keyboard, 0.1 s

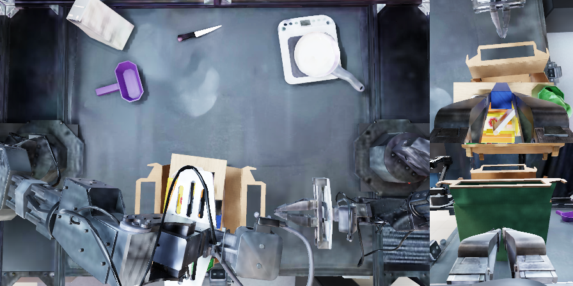R 140 693 -123, -100 3 -1, 0 2 100, 0. L -4 474 -96, 34 94 -6, -12 -2 -99, 22. Camera 852, -1 100 4, 100 1 0

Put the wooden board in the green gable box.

L> d1 f1 s4 x22
